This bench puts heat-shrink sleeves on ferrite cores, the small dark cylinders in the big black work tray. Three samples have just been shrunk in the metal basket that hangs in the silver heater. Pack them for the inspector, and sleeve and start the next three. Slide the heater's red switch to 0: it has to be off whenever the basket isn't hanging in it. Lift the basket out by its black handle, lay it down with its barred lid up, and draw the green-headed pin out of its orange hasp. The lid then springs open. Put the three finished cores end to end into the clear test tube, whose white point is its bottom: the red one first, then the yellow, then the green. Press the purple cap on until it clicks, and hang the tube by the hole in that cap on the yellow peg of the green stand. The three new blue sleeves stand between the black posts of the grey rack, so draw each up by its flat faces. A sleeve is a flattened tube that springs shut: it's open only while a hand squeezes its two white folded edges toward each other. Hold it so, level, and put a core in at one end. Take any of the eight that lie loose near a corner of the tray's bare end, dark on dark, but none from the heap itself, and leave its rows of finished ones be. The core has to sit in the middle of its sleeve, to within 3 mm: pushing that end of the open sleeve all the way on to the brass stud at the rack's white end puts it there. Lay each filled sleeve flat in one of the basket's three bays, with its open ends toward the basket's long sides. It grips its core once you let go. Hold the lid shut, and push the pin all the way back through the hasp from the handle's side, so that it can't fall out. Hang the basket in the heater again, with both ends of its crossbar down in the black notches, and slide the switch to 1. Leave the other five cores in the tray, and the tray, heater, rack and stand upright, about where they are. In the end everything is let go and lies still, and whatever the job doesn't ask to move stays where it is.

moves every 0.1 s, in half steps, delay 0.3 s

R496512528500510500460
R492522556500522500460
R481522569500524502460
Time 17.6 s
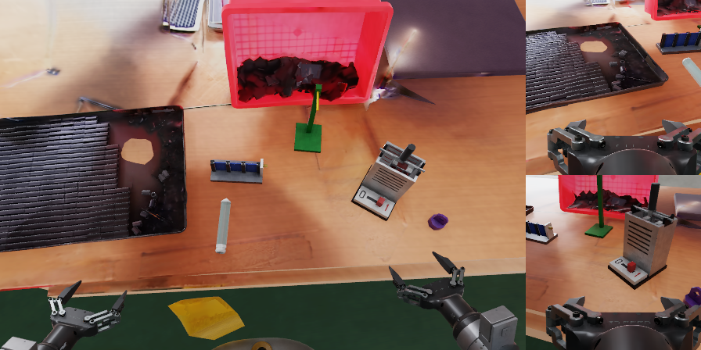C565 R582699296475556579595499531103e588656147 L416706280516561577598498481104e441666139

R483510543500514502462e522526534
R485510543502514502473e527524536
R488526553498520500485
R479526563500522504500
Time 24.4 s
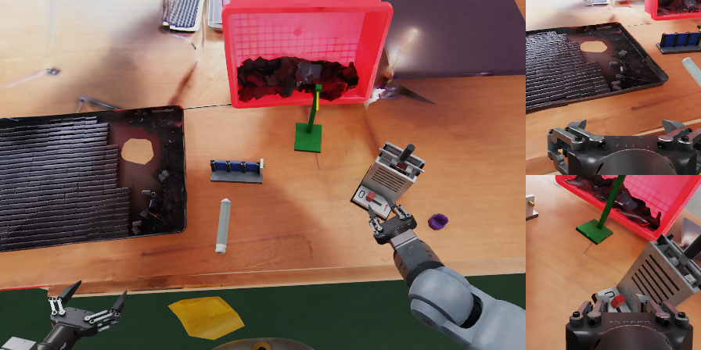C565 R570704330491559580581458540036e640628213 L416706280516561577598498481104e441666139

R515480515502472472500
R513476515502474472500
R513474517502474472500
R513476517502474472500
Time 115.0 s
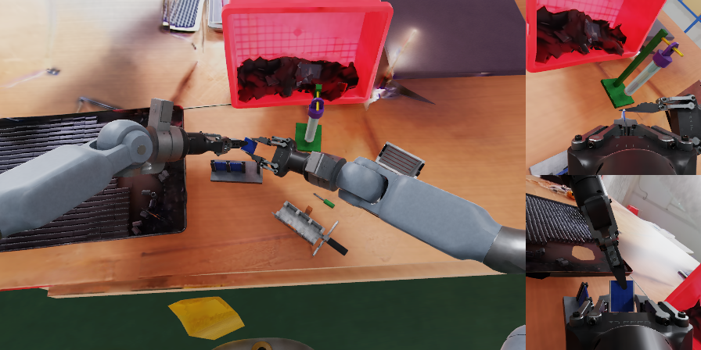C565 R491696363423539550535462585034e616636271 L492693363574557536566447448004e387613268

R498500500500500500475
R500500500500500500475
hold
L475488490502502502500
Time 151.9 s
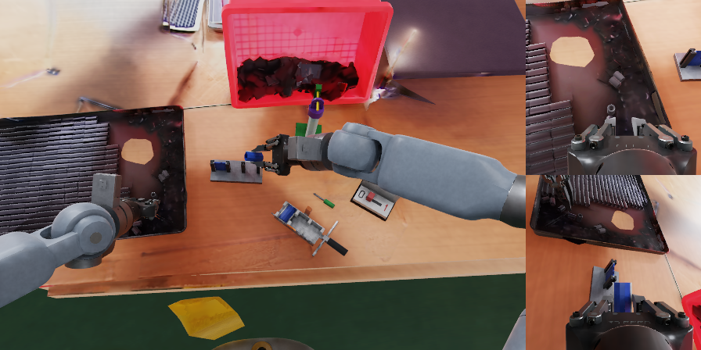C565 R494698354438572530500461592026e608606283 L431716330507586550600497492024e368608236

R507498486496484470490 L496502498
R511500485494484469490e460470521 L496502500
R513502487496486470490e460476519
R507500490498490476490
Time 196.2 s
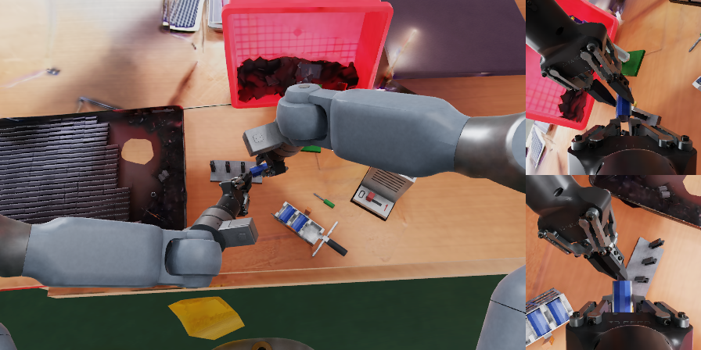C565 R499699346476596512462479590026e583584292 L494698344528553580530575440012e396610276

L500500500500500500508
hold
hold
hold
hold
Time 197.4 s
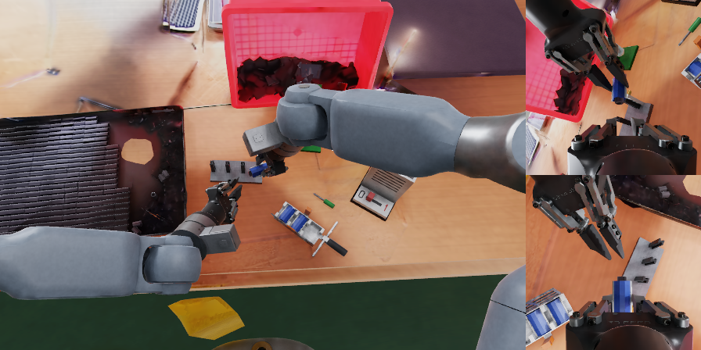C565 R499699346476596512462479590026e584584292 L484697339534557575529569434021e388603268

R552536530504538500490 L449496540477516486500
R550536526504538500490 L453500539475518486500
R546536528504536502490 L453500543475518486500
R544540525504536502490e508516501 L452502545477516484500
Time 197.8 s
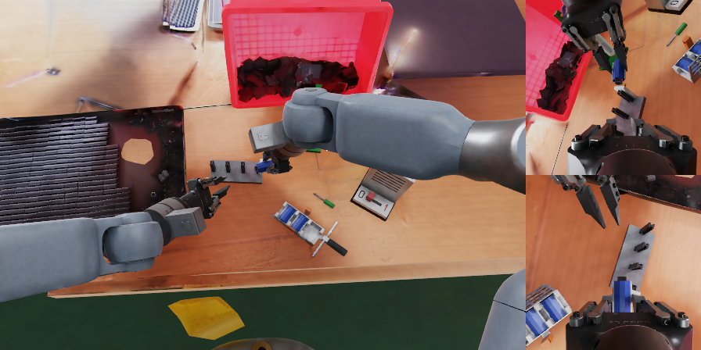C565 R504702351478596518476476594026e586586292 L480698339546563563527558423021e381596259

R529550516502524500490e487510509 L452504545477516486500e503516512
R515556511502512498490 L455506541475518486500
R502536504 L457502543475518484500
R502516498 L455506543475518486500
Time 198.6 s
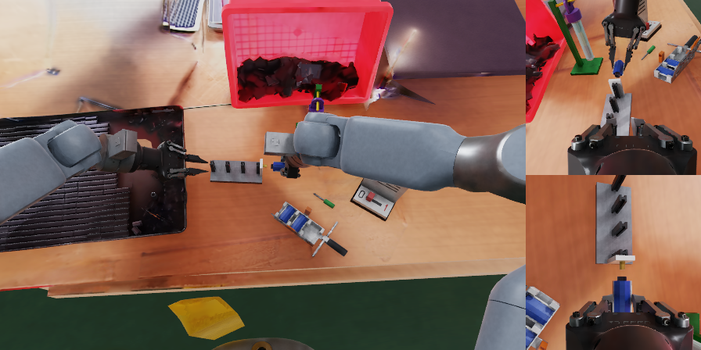C565 R513716357483595527505473596026e587592293 L466699350575564515506516402021e386601265

L485504517494504496500
Re468466502 L487504513492506495500
Re462462501 L487504515492504495500
R504496504 L487502515494504496500
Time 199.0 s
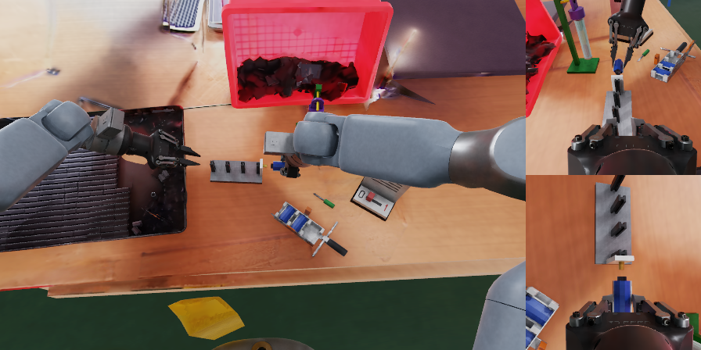C565 R514716357484595528504473596026e585589293 L462700353578562507502509400021e391607272

L487504511494504498500
L489504513492504497500
Re474476500 L491502511494504496500
Re474478500 L493504512
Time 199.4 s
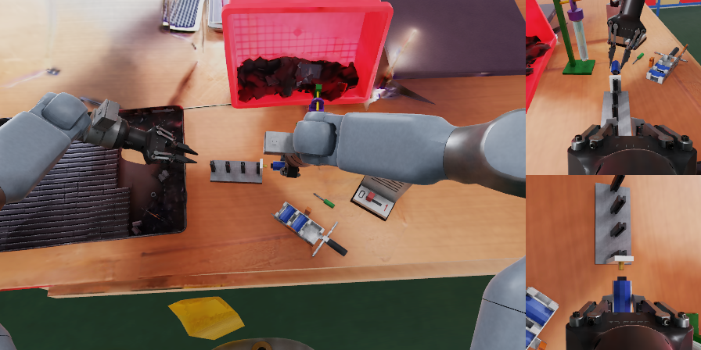C565 R514715358484595528504473596026e580585293 L460700355581559499497503400021e396613276

R502496502 L494502506
hold
hold
hold
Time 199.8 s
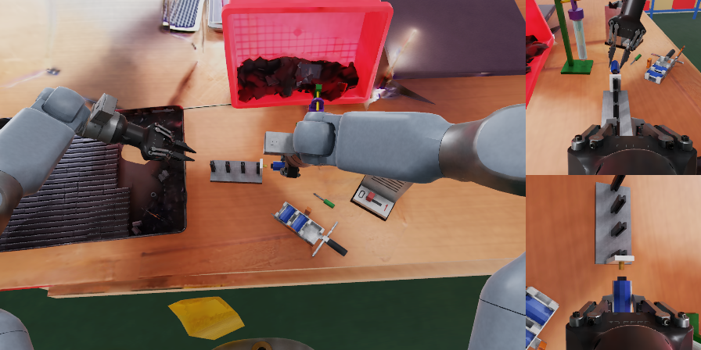C565 R514715357484595528504472596026e578583294 L458700356582558496495500400021e400617279

hold
hold
hold
hold
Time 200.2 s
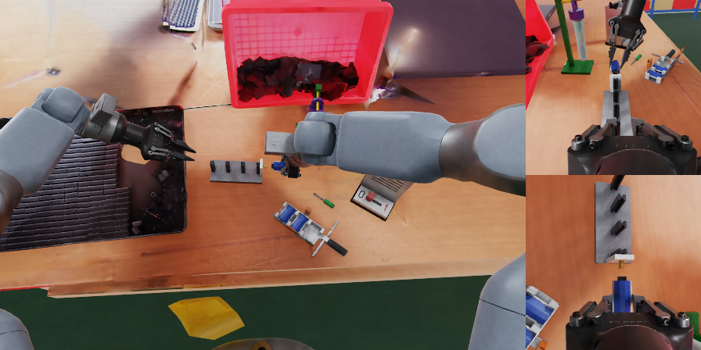C565 R514716357484595528504473596026e578583293 L459700356582557496495500400021e400617279

R488502501500498500490
R478502502
R480502500
R486502501
R488502501
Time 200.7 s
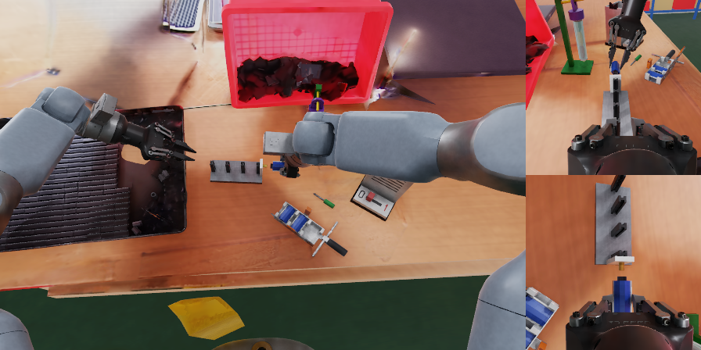C565 R513716357483595528504472596026e577583294 L459700356582557496495500400021e400617279

R486502501
R488502503
R488502503
R486500501e484496503
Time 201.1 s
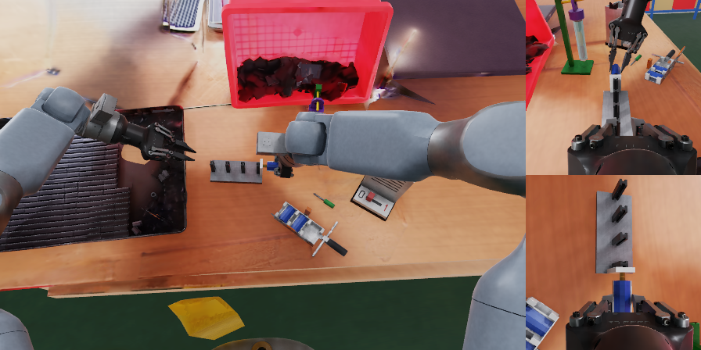C565 R509716357483595528503473596026e575583295 L459700356582557496495500400021e400617279

R490500501e486494501
R498500504
R498498504
hold
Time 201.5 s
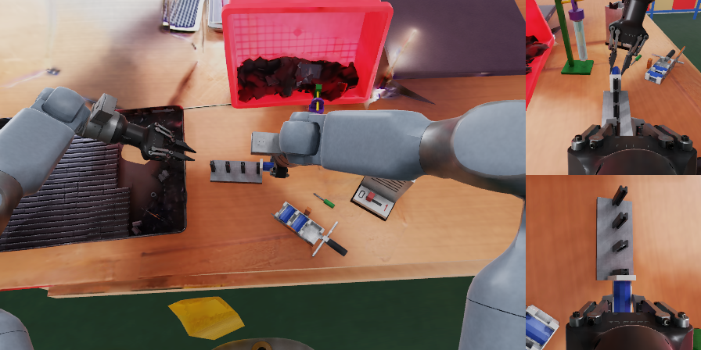C565 R507716357483595527504473596026e573584295 L459700356582557496495500400021e400617279

hold
R520496496498496500490
R543496489498492500490
R550492470496480494490
R538488447493470489490
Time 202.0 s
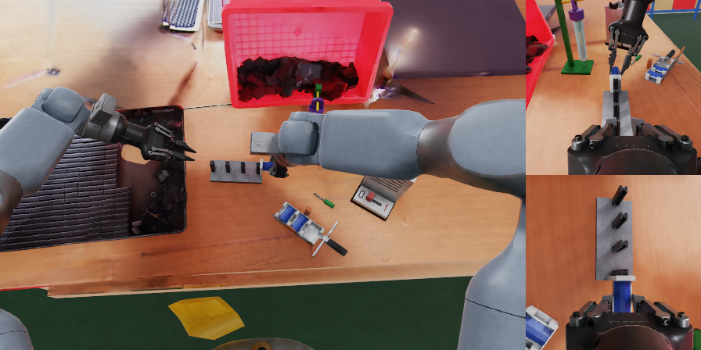C565 R507716357483595527503473596026e572583295 L459700356582557496495500400021e400617279

R529484438493466489490
R533486440493466489490e526474480
R535492438491466489490e527482482
R529494440493466491490
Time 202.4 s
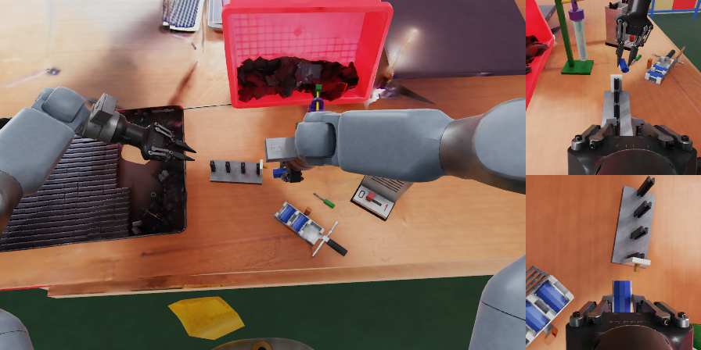C565 R514714350483596521486476596026e576578292 L459700356582557496495500400021e400617279

R531498440493466489490
R533502436491466489490
R533508438491466489490
R533512440493466489490e513496493
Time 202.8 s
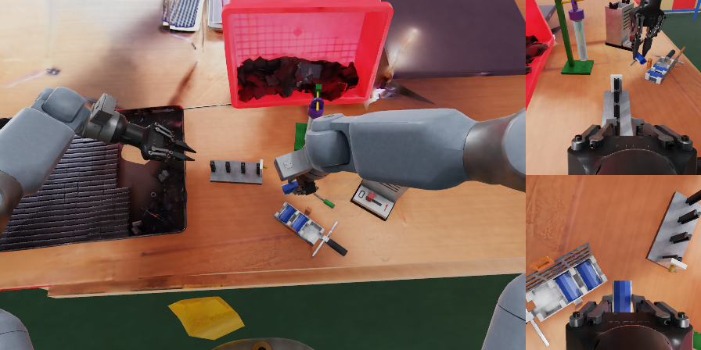C565 R521712339486598512461483590026e579573289 L459700356582557496495500400021e400617279

R530514444493468489490e514500495
R522512450493474491490
R519512459494478494490
R512506477498488496490
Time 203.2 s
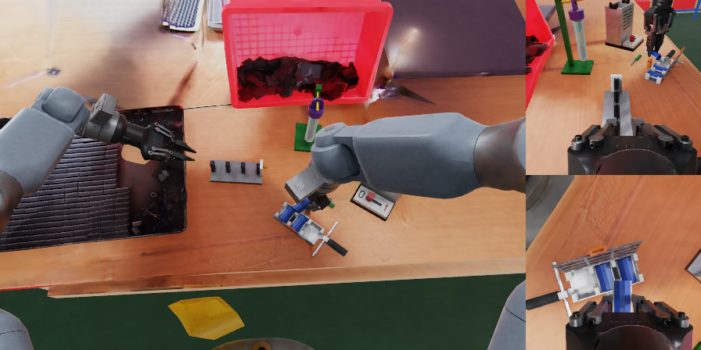C565 R528713326492600504437492577026e580570287 L459700356582557496495500400021e400617279

R511506481498490496490
R511506481498488496490
R512506479496490496490e508504501
R511506483496492498490e510506501
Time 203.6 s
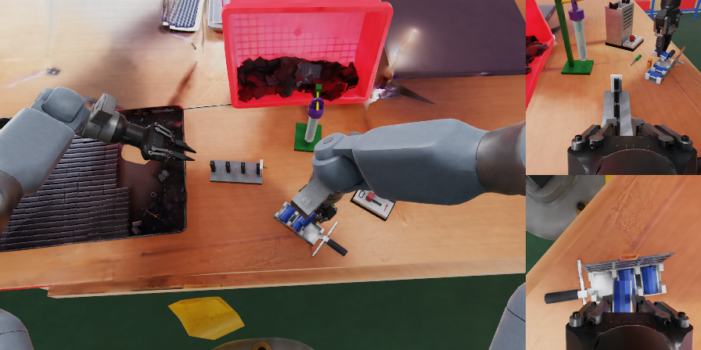C565 R530715321495600501428496570026e580569286 L459700356582557496495500400021e400617279

R507506485498492498490
R509506485498492498490
R507506485498492498490
R509504489498494498490
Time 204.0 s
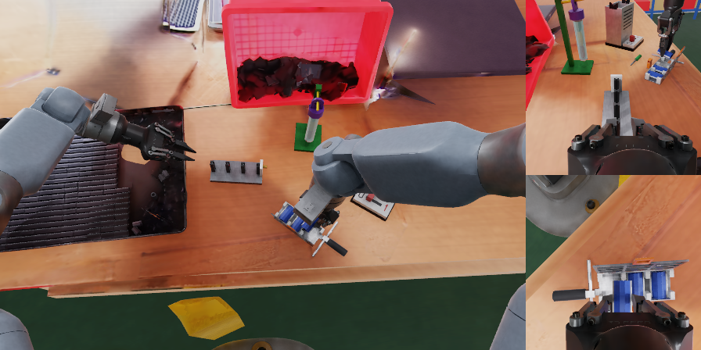C565 R532716317497600499424499565026e581569286 L459700356582557496495500400021e400617279

R507504490
R504502494
R502502498
hold
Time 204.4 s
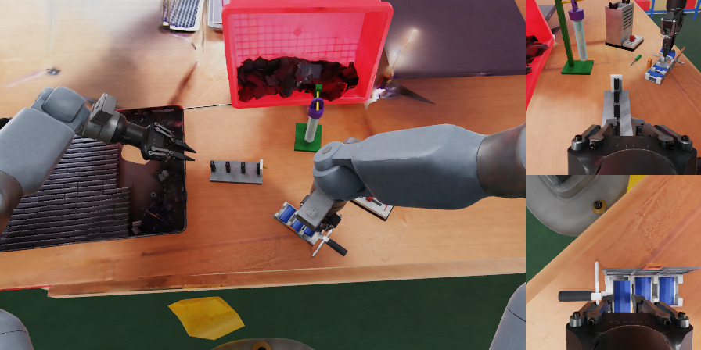C565 R533716315498600497422500562026e580569286 L459700356582557496495500400021e400617279

hold
R502510500
R502518500
R502524498
R504522500
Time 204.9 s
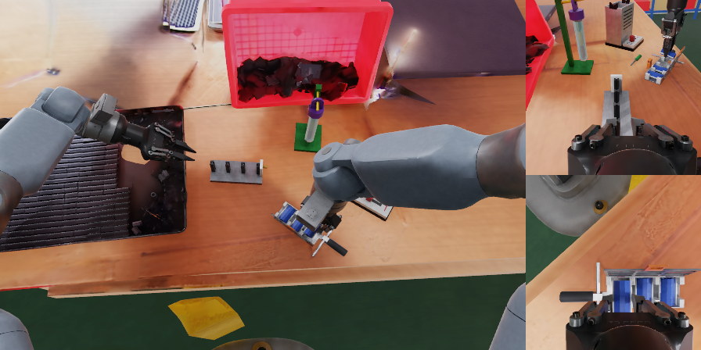C565 R533717315498600497421500562026e580570287 L459700356582557496495500400021e400617279

R502518498
R498514496
R498514498494498504490e515524507
R500514498489498507490e526530506
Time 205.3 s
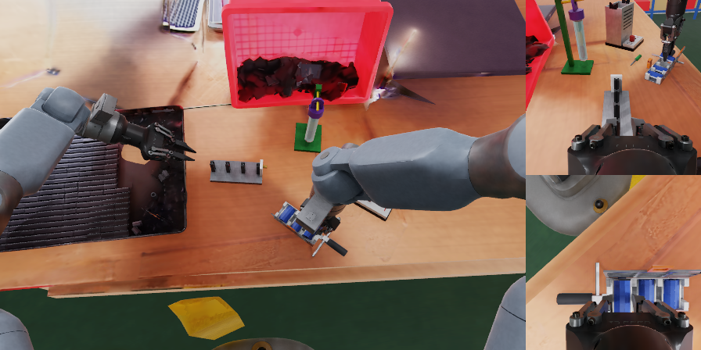C565 R533721315498600497421500562026e580572288 L459700356582557496495500400021e400617279

R502516504487502509490
R500514504489502509490
R502514506489502509490
R502512502489502507490
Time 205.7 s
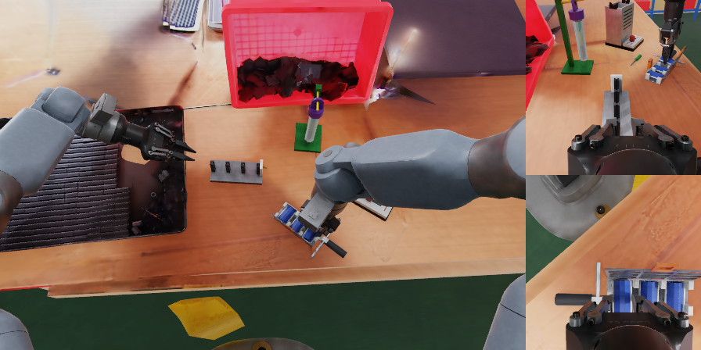C565 R533723314495600492421501561026e582576289 L459700356582557496495500400021e400617279

R502506504496502504490
hold
hold
hold
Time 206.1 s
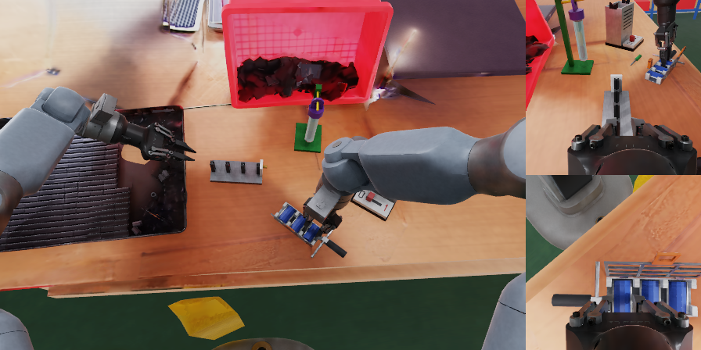C565 R533725314490598485421501561026e584580290 L459700356582557496495500400021e400617279

hold
R498500500500500500514 L522504480500500500479
R500500500500500500510 L543508459500500500479
R500502500500500500509 L559510440496502500487
L543506457
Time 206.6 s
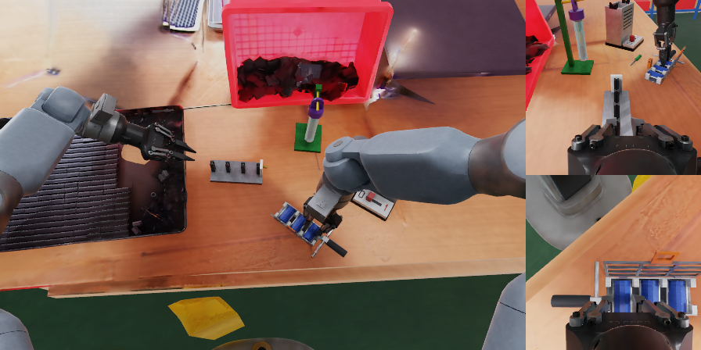C565 R533725315489598485421501561026e585580290 L459700356582557497496501400017e399616278

R500494498 L541506459
R500486500 L543508457
R500480500 L557510440
R498486500 L539506457e485500487
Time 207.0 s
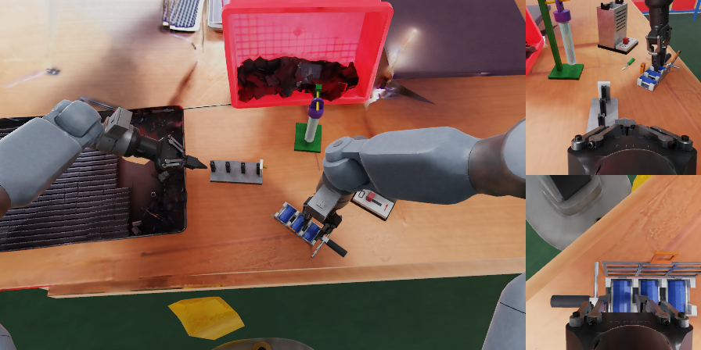C565 R533725315489598485421501561036e585580290 L468702348582558497496500400000e394611275

R500480496498504504500 L539506459e485504487
R503470492498510506500 L547508457
R506464496500512504500 L561510440
R504476494500506502500 L539504459
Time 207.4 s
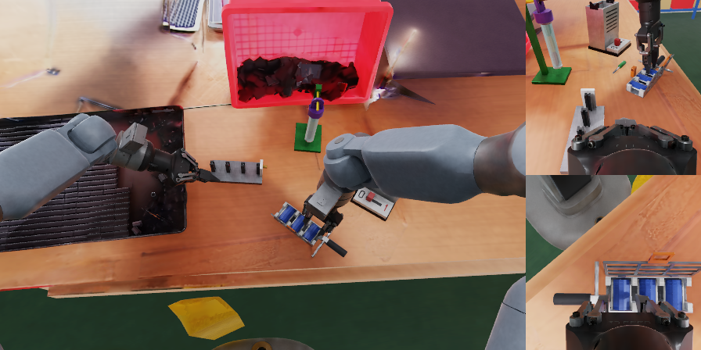C565 R533722314489598485422500562036e586578288 L476704341581558497496500400000e391609272

R505492492500512506500e533504484 L535506461500504500500
R509500491497520508500e548512482 L541508457
R511502487497524510500 L555510442e491510491
R505500490499514508500 L537506459e491512491
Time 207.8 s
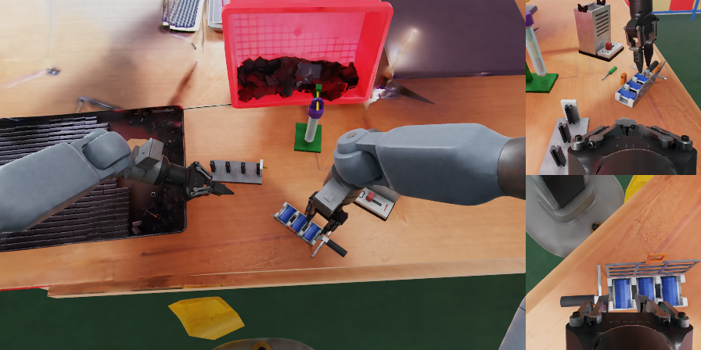C565 R534717314485598486426498567036e591576285 L485705333582557496495500400000e390609270

R507502488497516508500 L541506461
R507502490497522510500 L549512460
R513504489497524510500 L558514446
R515502487499528512500 L561524459
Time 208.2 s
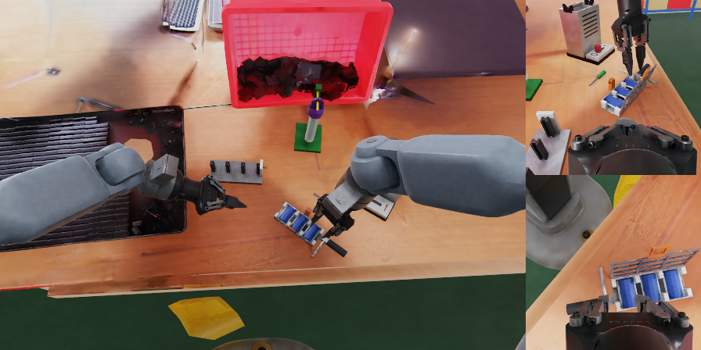C565 R535717313477597488435495576036e599578282 L493707325581558496495501400000e388609269

R515502487499534514500 L562536471
R517504481497536516500 L537526483e513530513
R515502481497536516500e570534445 L513510491e500520500
R517502483497536516500e571538439
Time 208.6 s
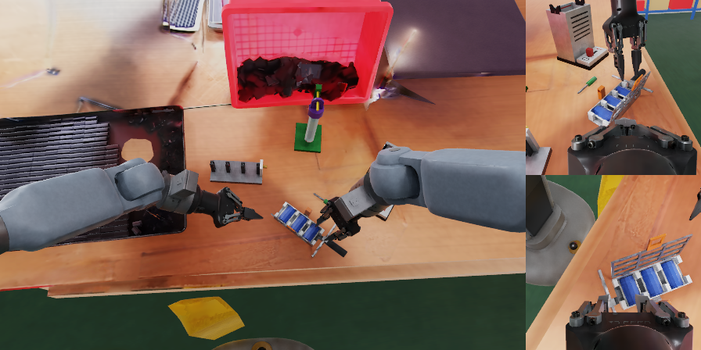C565 R538718312468594493452490587036e608580276 L504710318582558496495501400000e390611271

R513502483497536518500
R513504481497536518500
R515506481497536516500
R515504483497536516500
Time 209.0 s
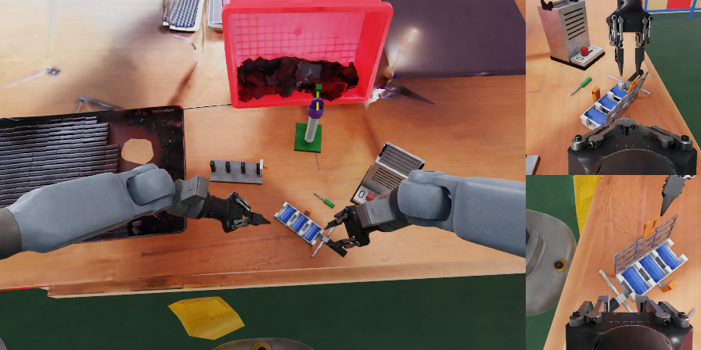C565 R542718309455589503481487597036e623587263 L507712317582558496494500400000e391614272

R515502485497534516500
R515502483497536516500
R513502485497536516500e543552413
R513502483497536518500e537556409
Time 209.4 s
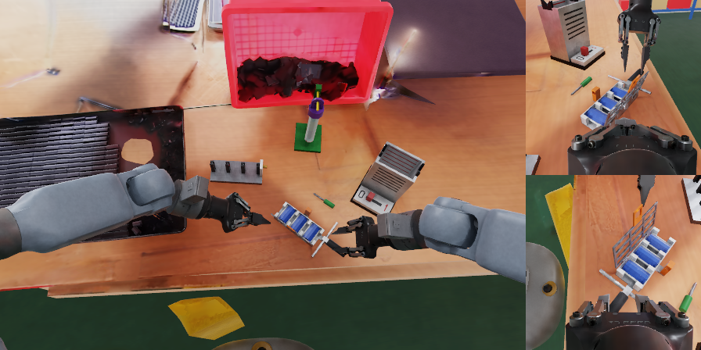C565 R545719307447584514508488599036e633595249 L507712317582558496494500400000e391614272

R513502485499536518500
R513504483497536516500
R513502483497536516500
R509508489497536518500
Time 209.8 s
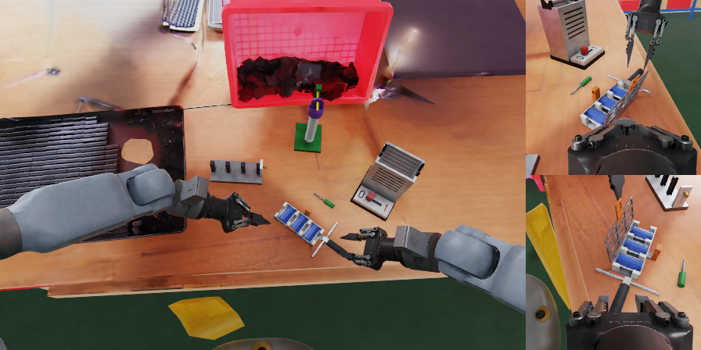C565 R549720305444578528535492593036e640604233 L507712317582558496494500400000e391614272

R505514492497536518500
R496518496497520510500
R490518497498506504500
R490512503
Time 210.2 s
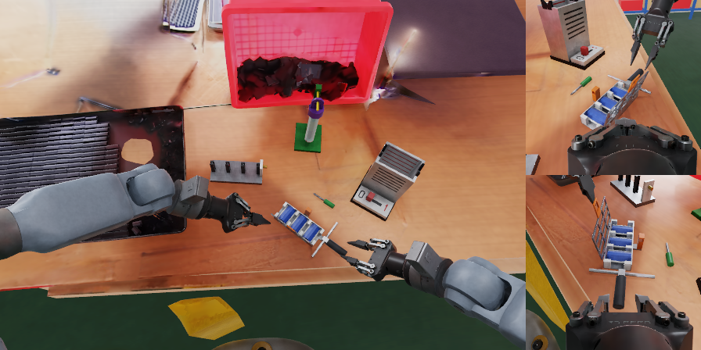C565 R552721304444572540556497583036e642609222 L507712317582558496494500400000e391614272

R496514500e496494528
R496512502
R496510506500502500500
R494510504
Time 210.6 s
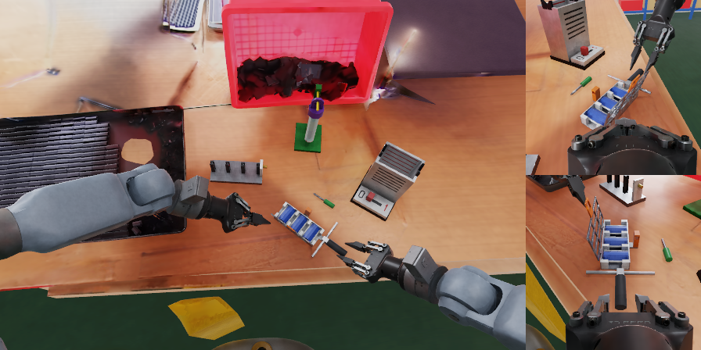C565 R550724304444571543561500580036e641607228 L507712317582558496494500400000e391614272

R494508502
R498506502
hold
hold
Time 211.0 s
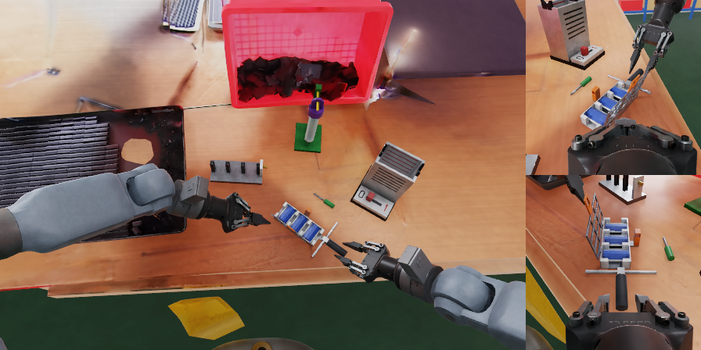C565 R549725305444571543561500579036e640606233 L507712317582558496494500400000e391614272

hold
hold
R500500500500502502464
R500500500500502502464
R500500500500500500475
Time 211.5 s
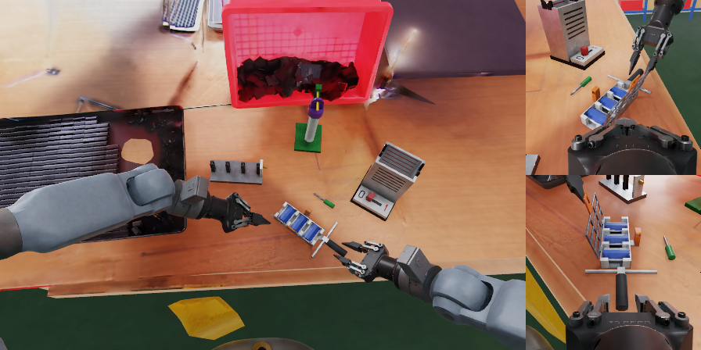C565 R549726305444571543561500579036e640606234 L507712317582558496494500400000e391614272

R502500500500500500484
R502500500500500500484
R500500500500500500484
L511496515
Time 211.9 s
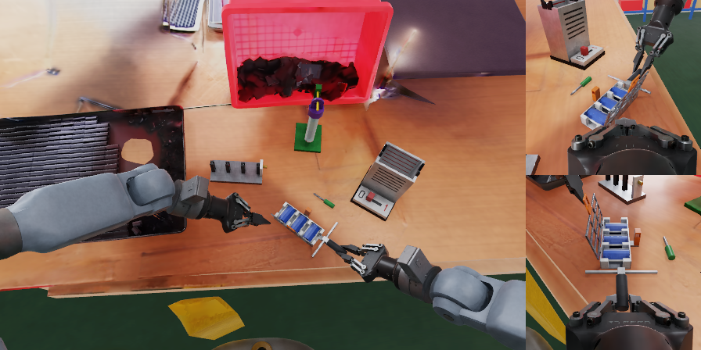C565 R549726305444571543562500579017e640606234 L507712317582558496494500400000e392614273

L522492528
L527488536
L523492538
L523502538
L523508538
L521520536
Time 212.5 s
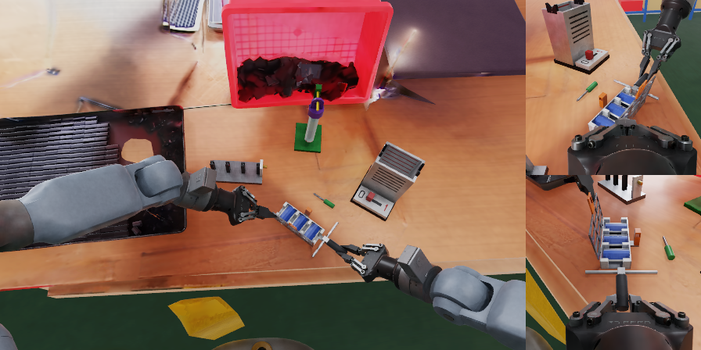C565 R549726305444571544562500579017e640606234 L511711321582558495494500400000e395615276

L518524531e525534514
L508518521e512526507
L501520514
L499524512
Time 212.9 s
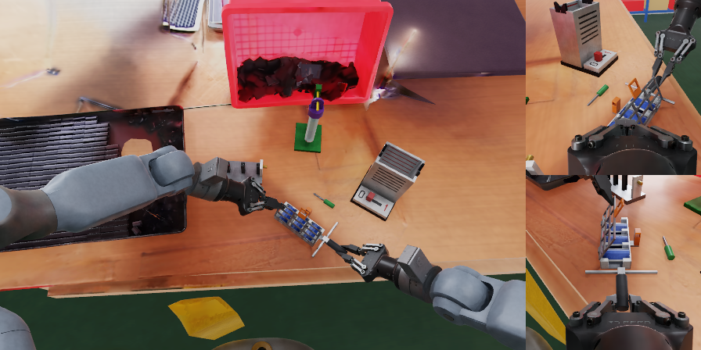C565 R549726305444571544562500579017e640606234 L516713328582557495494500400000e401617280

L499526510
L498520506
L494518504
L494518502
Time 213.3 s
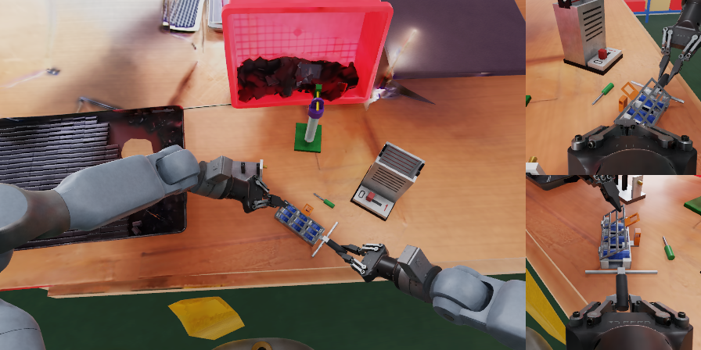C565 R549726305444571544562500579017e640606234 L518717330582557495494500400000e404622281

L494520502
L494520500
L494520498
L494520498
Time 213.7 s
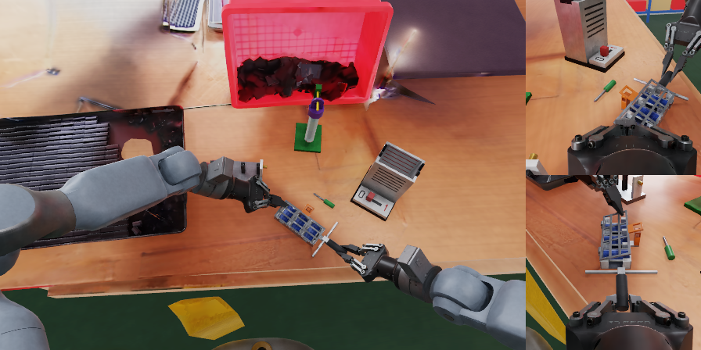C565 R549726305444571544562500579017e640606234 L519718331582557496494500400000e405623282

L492516497
L492512497
L492510497
L492510495
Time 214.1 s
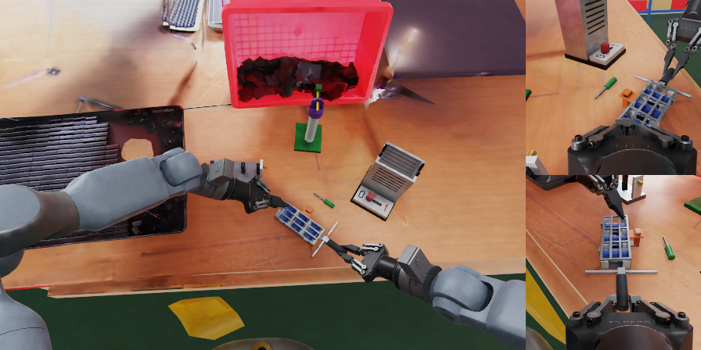C565 R549726305444571543562500579017e640606234 L519720331582557496495500400000e406624282

L494510496
L494508496
L496506496
L496506498
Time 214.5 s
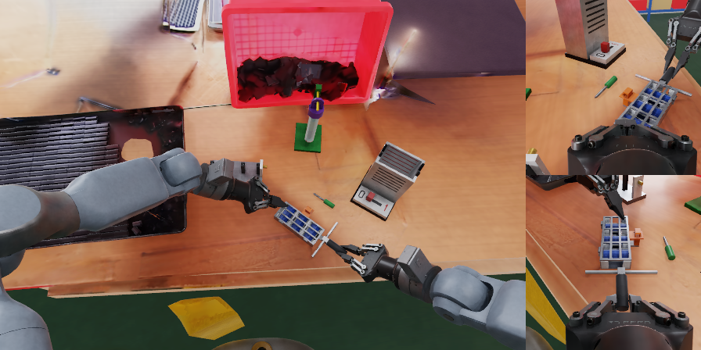C565 R549726305444571543561500579017e640606234 L518721331582557496495500400000e406624282

R502500500500500500514 L496506498
R502500500500500500511 L496506496
R502500500500500500510 L496506498
L496506498
L496506498
